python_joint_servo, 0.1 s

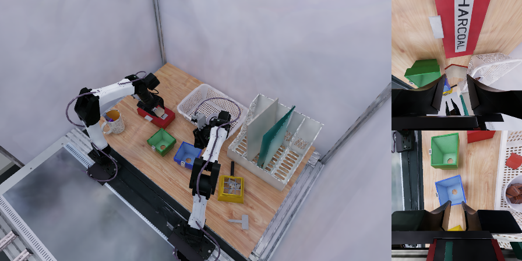R joints 22 113 100 -67 -46 -59, 328 -62 162, -16 71 -68, 98 2 -21, 27. L joints -6 95 80 -59 0 -99, 359 231 146, 25 -3 -97, 97 6 24, 52. Camera -169 -454 1235, 43 35 -84, 63 -78 0
right.servo_j([0.383, 1.968, 1.752, -1.170, -0.801, -1.034])
right.gripper.move(0.027)
left.servo_j([-0.106, 1.655, 1.388, -1.036, 0.007, -1.729])
left.gripper.move(0.052)

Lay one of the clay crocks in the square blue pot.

right.servo_j([0.335, 1.923, 1.810, -1.268, -0.856, -0.803])
right.gripper.move(0.026)
left.servo_j([-0.177, 1.494, 1.199, -0.780, -0.013, -1.629])
left.gripper.move(0.010)
